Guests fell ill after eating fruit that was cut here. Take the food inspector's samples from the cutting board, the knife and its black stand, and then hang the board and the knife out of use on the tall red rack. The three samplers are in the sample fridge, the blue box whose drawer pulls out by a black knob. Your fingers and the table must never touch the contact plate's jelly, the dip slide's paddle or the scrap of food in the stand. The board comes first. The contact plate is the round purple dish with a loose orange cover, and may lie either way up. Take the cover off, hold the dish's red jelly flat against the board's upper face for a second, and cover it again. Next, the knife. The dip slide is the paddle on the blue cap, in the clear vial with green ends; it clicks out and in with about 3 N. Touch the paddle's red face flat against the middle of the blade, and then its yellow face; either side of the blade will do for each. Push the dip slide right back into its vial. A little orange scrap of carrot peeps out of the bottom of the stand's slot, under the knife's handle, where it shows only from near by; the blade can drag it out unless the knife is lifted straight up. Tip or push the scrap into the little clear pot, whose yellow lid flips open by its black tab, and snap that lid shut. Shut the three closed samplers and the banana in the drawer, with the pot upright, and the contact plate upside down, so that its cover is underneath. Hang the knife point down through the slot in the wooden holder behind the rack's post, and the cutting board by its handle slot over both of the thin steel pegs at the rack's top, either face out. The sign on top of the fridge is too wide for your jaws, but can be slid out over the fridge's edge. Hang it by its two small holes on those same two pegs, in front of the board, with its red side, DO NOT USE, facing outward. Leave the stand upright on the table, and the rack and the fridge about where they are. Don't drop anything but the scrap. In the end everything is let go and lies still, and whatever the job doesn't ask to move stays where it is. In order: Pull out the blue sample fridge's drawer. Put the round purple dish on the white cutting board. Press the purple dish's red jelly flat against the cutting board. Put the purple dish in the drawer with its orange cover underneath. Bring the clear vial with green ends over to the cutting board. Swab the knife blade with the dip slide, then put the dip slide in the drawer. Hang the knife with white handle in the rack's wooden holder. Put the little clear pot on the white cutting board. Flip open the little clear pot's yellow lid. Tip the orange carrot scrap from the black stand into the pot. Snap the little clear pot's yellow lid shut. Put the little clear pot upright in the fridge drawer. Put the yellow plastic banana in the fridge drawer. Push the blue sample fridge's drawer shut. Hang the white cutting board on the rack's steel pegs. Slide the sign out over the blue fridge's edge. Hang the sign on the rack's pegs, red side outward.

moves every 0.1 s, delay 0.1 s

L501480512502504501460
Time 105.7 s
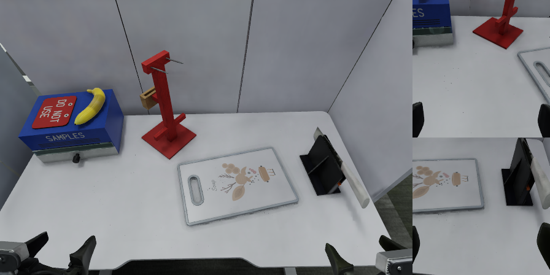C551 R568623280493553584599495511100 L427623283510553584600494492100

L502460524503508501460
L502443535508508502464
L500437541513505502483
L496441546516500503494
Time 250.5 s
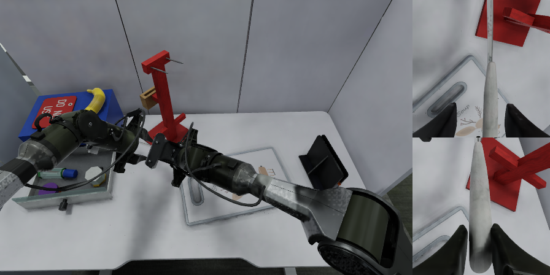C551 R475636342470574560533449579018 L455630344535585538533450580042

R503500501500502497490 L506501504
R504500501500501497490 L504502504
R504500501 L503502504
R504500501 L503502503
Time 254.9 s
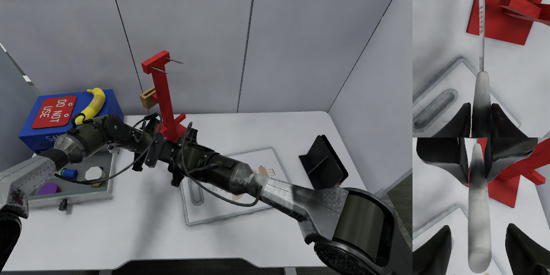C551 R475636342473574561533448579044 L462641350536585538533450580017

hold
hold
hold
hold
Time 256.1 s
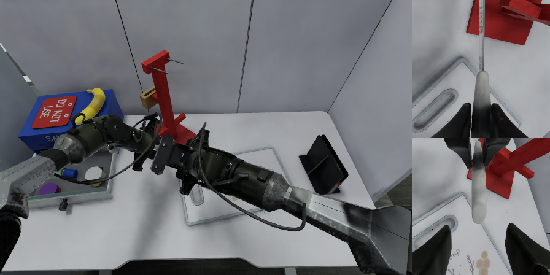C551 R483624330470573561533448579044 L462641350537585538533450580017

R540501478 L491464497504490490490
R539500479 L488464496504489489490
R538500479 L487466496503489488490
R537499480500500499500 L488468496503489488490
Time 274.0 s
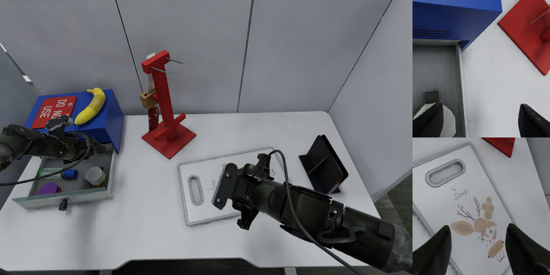C551 R512622312472574561533448579044 L409647351531584544594466498065

L487511487501521515500
L488511487501521515500
L488512487500521514500
L488513488500522513500
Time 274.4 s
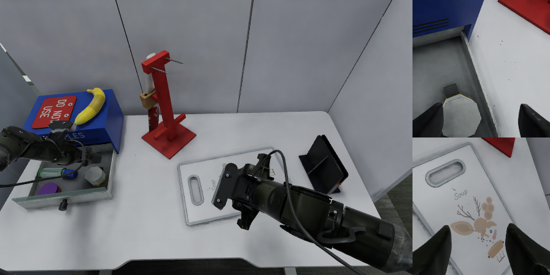C551 R512622312472574561533448579044 L405650346527589538595484472065

L491509492499515509500
L492509492499514508500
L492508493499512507500
L492508493500513507500
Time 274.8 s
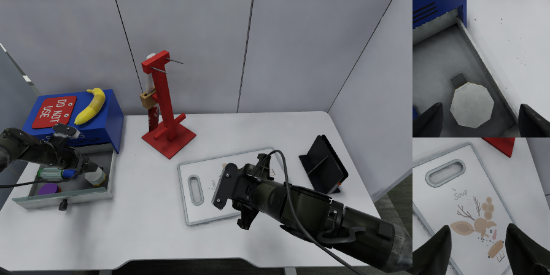C551 R512622312472574561533448579044 L403653344524591533590491457065

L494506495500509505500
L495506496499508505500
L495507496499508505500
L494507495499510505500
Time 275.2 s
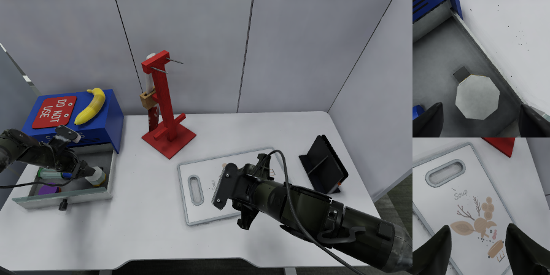C551 R512622312472574561533448579044 L401655342522593530584497447065

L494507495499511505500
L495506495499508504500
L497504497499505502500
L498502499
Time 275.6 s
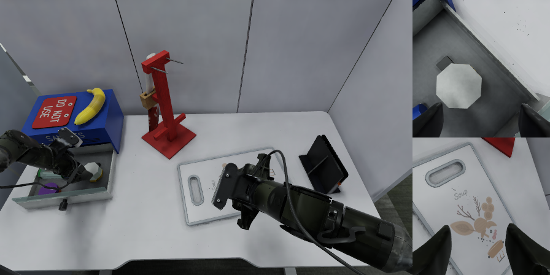C551 R512622312472574561533448579044 L400656340521594527579500438065

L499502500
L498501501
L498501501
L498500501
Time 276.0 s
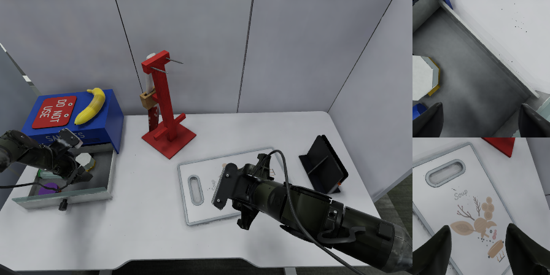C551 R512622312472574561533448579044 L400657340521594526578500438065

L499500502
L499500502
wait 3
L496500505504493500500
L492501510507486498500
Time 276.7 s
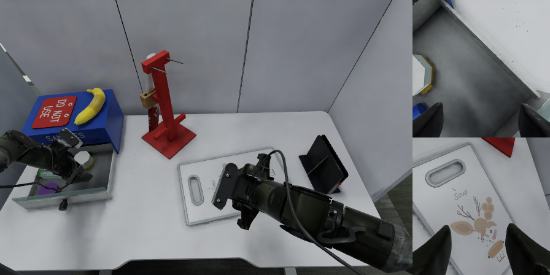C551 R512622312472574561533448579044 L399657340521594526578500438065

L489502513509481497500
L488501515510478496500
L487500515510477496500
L487500515510476496500
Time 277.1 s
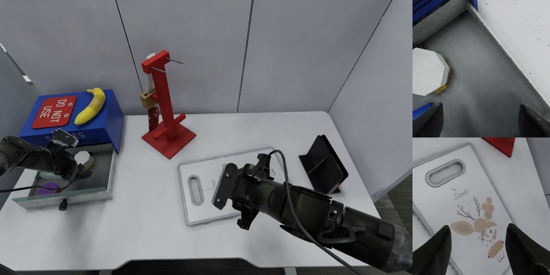C551 R512622312472574561533448579044 L396658344517591539589502454065

L486500515510476497500
L486500515509476497500
L486500514509477497500
L488500513508480497500
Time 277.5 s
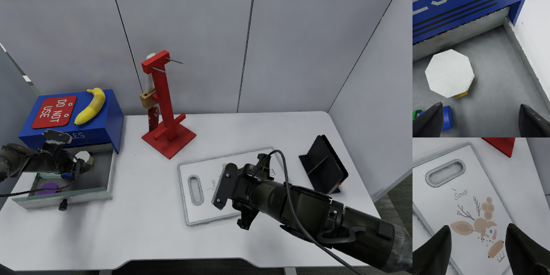C551 R512622312472574561533448579044 L391659349508586550597504477065

L490501511506483497500
L494502506504488498500
L497503505503490498500
L497503505503491498500
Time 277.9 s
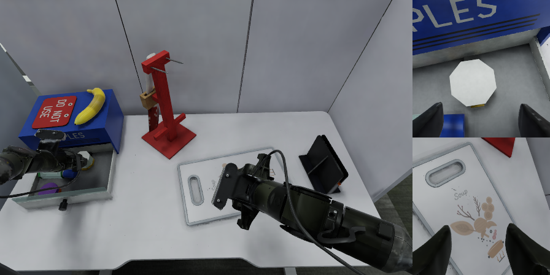C551 R512622312472574561533448579044 L388659352502583556600504491065

L496503506503490498500
L496503506503489498500
L497503505503490498500
L499503503502493498500
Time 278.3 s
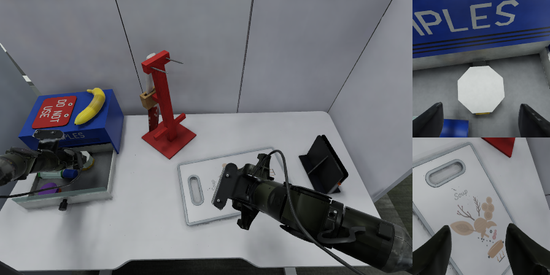C551 R512622312472574561533448579044 L386659354497581559600503501065

L500503501501495499500
L501502500
L502502499
L502502499
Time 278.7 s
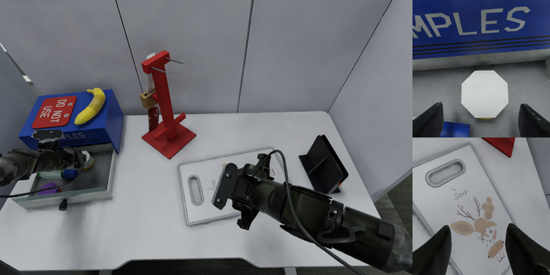C551 R512622312472574561533448579044 L385659355496580560600502504065

L502502498
L502502499
hold
hold
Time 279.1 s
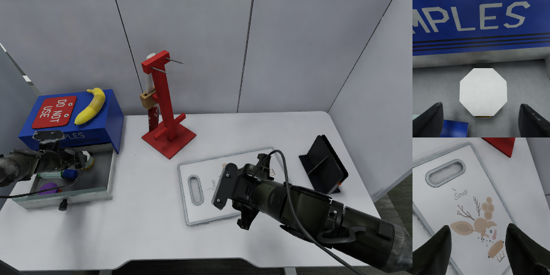C551 R512622312472574561533448579044 L386660355495581559600502505065

hold
hold
L500507505
L500513510
L499516513
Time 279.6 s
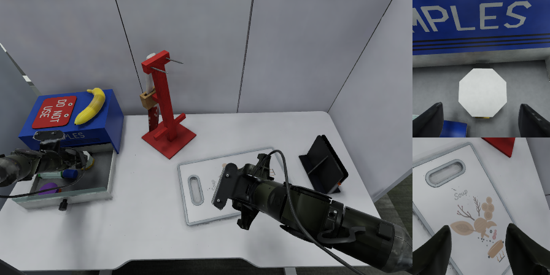C551 R512622312472574561533448579045 L386661355495581559600501506065

L499513513
L498508513
L498504510
L498503509
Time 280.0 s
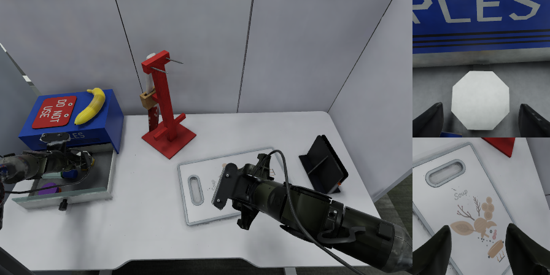C551 R512622312472574561533448579045 L386666358495581558600501507065

L498504508
L499505509
L499505509
L499504509
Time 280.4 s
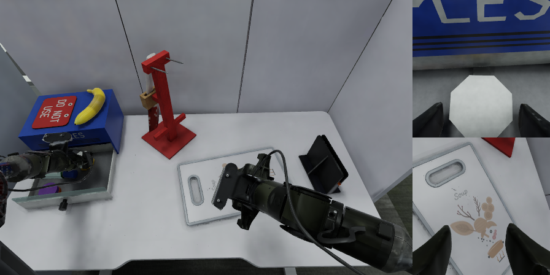C551 R512622312472574561533448579045 L386669360495581558600501507065

L499501507
L499499505
L499498504502501500494
L499498504502501500494
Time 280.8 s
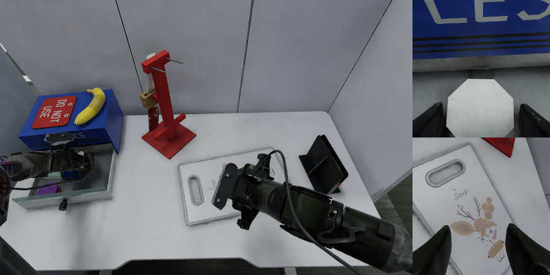C551 R512622312472574561533448579045 L386669360495581559600501507064

L499498504501501500488
L499499502500501500488
L499499502500501500488
L499499501500501500488
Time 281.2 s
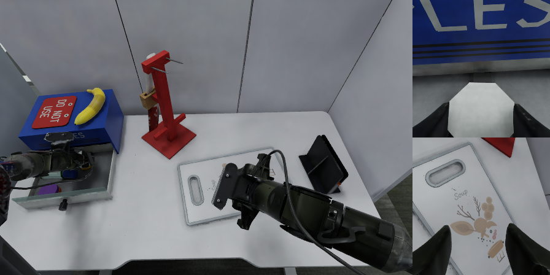C551 R512622312472574561533448579045 L386669361495580559600502506052

L500500501500500500494
L500500501500500500494
L500499500500500500494
L500500500500500500504
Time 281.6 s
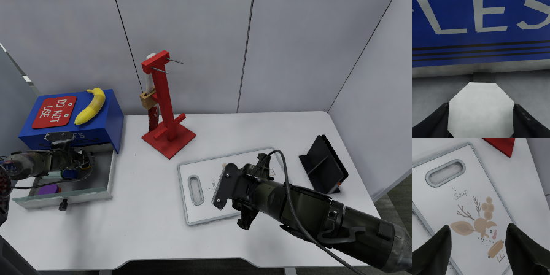C551 R512622312472574561533448579045 L386669362495580559600502506052

hold
hold
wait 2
R497499501495505505523 L500488498
R493499502491510509523 L500476496
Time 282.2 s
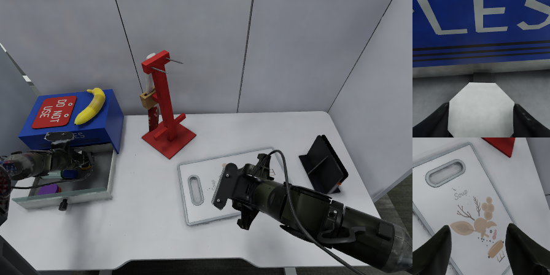C551 R512622312472574561533448579050 L386669361495581559600502506052

R490498502488513512512 L501464489
R491498503488515513500 L501456483
R494498503489513511500 L500460482
R495499502489513510500 L511468479502498497500
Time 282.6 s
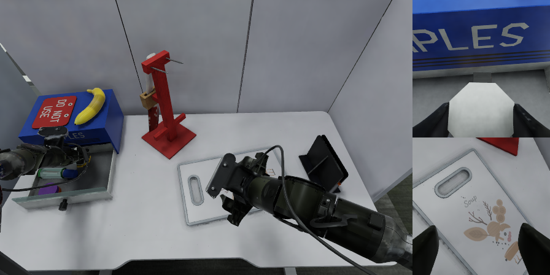C551 R509622313469577556547461579067 L387659359496580559600501504052

R495499502489512510500 L521473478502498493500
R495499502489512510500 L528475478502498491500
R495499502489512510500 L533478480503498489500
R494498502489513510500 L538481483504497488500
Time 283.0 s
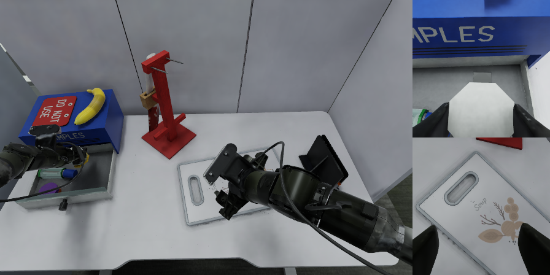C551 R506621314467579551561477576067 L393649351501579561600493507052

R494498502489513510500 L542484484504498487500
R494498503489513510500 L543484485505498486500
R494498503489512510500 L543483485505498485500
R494498502489512510500 L543483485505499485500
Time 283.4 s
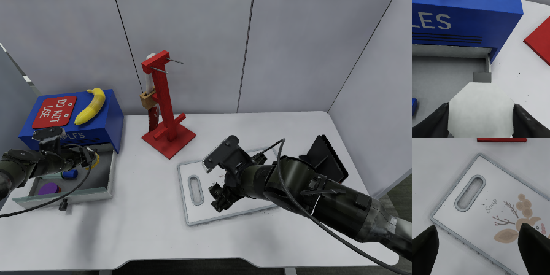C551 R504621314465581547572491569067 L406644346511576564598479508052

R494498502488512510500 L543482485504499485500
R494499502488512510500 L543483485504500485500
R494499502488512510500 L543483485504501485500
R494498501488512510500 L543483485504502484500
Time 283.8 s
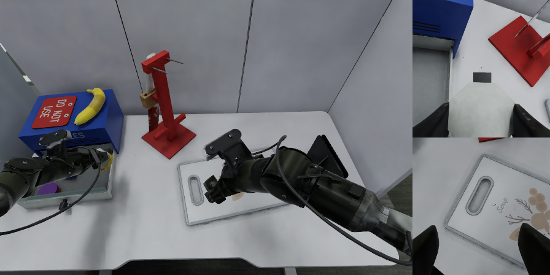C551 R502621315462582543579504561067 L418640342521571567594466507052

R493497502488512510500 L543483484503502484500
R493497502488512509500 L544483484503503484500
R493498502488512509500 L544484484502503484500
R493498502488512509500 L543484484502504483500
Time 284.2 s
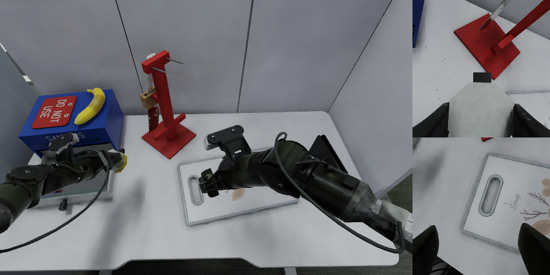C551 R500621316458582538584519550067 L431635337533565569588452503052

R494498502488511509500 L542484484501504483500
R493498502488511510500 L543483483500505483500
R493497502487512510500 L543483483499506483500
R493497502488511509500 L540484484499506484500
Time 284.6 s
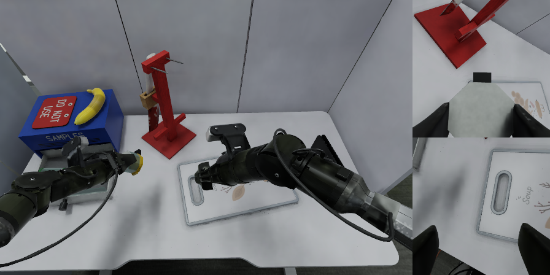C551 R497621317454582533587534535067 L446629332549557566577436498052

R492496502487511509500 L540484484498507484500
R492497501487512509500 L541484483498508484500
R493497501488511509500 L538485484497507485500
R492497502486512510500 L525489489498505490500
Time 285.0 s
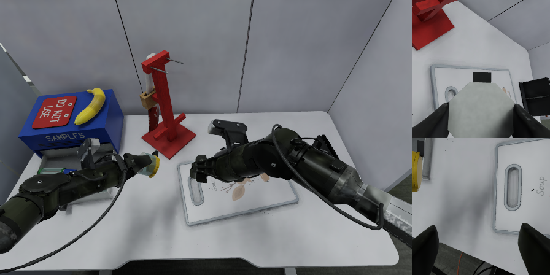C551 R495621317451582529587545522067 L457625328561550561567426495052

R491497503484513512500 L513493493499502495500
R489496503482514513500 L505496496
R488496502481515513500 L503496497
R488495503481515512500 L501497499
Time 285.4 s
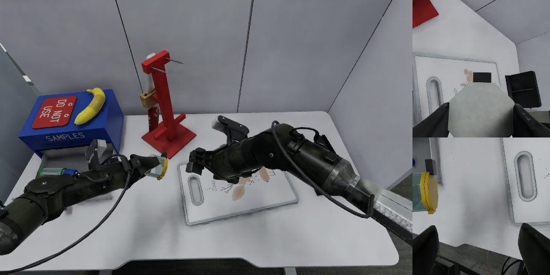C551 R492621318445580524582557501067 L462624326565548559562422495052

R488495502480515512500 L501497499
R488496502480514512500 L500498499
R488495502480514512500
R488495502480514512500
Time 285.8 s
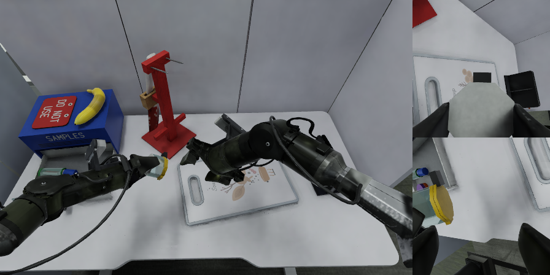C551 R488620319437576517571565473067 L462623326566547559562422494052

R488495502479514512500
R488495502479513512500
R488495502479513512500
R488494502478512512500
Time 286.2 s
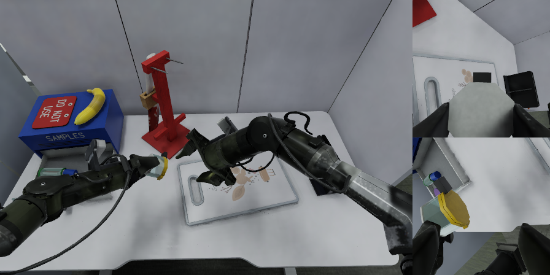C551 R484620320432572513559565452067 L462623326566547559562421494052

R488494502478512512500
R488494502478512511500
R488494502478512511500
R488493502478511511500
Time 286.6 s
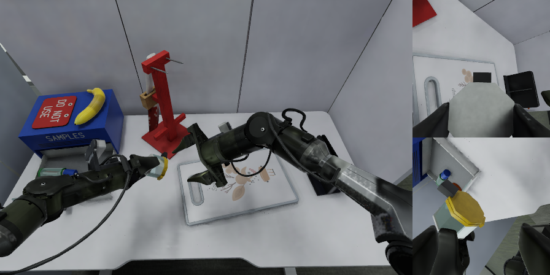C551 R480620321425566508543558431067 L462623326566547559562421494052

R488493502477511511500
R487493502477511511500
R487493502477511511500
R488492501478509511500
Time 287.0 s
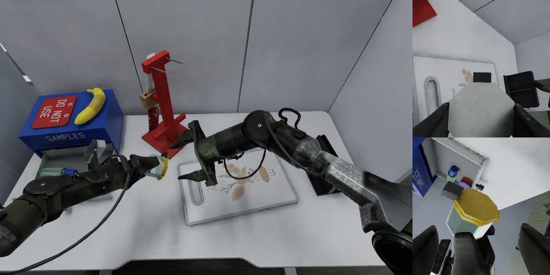C551 R476619323418558505525542413067 L462623326566547559562421494052

R490492502480508510500
R492492501483507508500
R492493501484506508500
R491493501483506508500
